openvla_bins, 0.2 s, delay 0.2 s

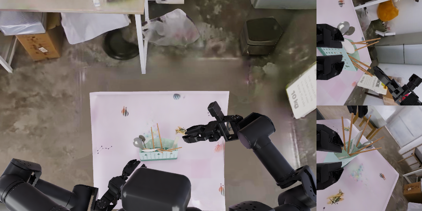R 128 134 1206, -79 19 59, 43 -52 74, 21. L -79 259 1156, 54 -54 64, 82 51 -26, 15. Camera 1359, -1 -44 -90

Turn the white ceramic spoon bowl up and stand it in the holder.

118 131 136 130 125 126 69 128 128 128 128 128 128 50
